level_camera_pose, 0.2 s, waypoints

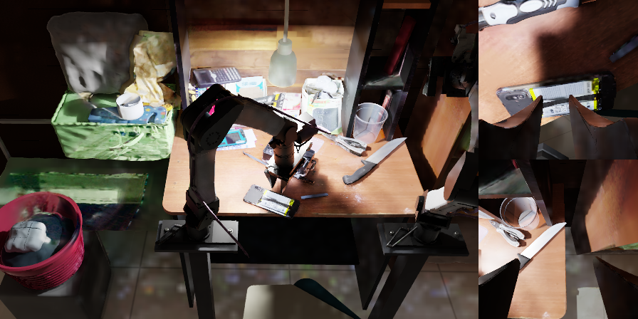R 549 719 961, -1 55 84, 100 3 0, 87. L 116 991 852, 11 98 15, 80 0 -60, 30. Camera 1033, 0 72 70, 100 0 0
R637680490499555584600503500087 L529748463511598515580500440030

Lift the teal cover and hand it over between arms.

L525746469516598513569498428031
